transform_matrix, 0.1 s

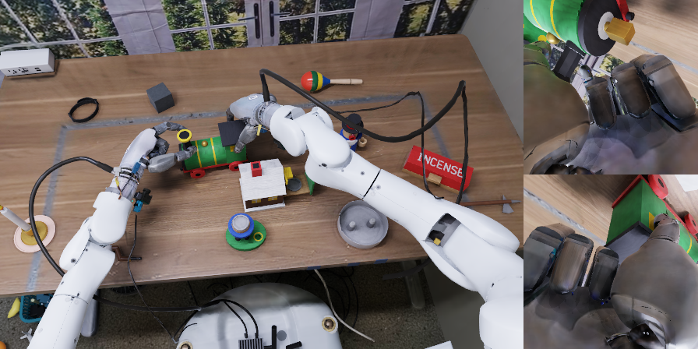R 604 -27 96, 0 18 -98, -100 -2 0, 57, tips -52 -136 228, -49 -208 229, -17 -148 123, 4 -150 118, 19 -160 112. L 607 91 108, 24 -83 -51, 96 29 -3, 42, tips -72 134 225, -72 189 225, -34 144 125, -13 145 122, 3 153 113. Camera 44 12 879, 50 -9 -86, -17 -98 0
right matrix: 0.020 -1.000 -0.003 0.604 -0.984 -0.020 0.176 -0.027 -0.176 -0.001 -0.984 0.096; gripper: 0.057; thumb: -0.052 -0.136 0.228; index: -0.049 -0.208 0.229; middle: -0.017 -0.148 0.123; ring: 0.004 -0.150 0.118; little: 0.019 -0.160 0.112
left matrix: -0.171 0.956 0.239 0.607 0.478 0.292 -0.828 0.091 -0.861 -0.028 -0.507 0.108; gripper: 0.042; thumb: -0.072 0.134 0.225; index: -0.072 0.189 0.225; middle: -0.034 0.144 0.125; ring: -0.013 0.145 0.122; little: 0.003 0.153 0.113

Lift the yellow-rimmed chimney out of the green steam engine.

right matrix: 0.013 -1.000 -0.006 0.604 -0.985 -0.014 0.172 -0.030 -0.172 0.003 -0.985 0.095; gripper: 0.015
left matrix: -0.171 0.956 0.239 0.607 0.476 0.292 -0.829 0.091 -0.863 -0.028 -0.505 0.107; gripper: 0.041; index: -0.072 0.188 0.225
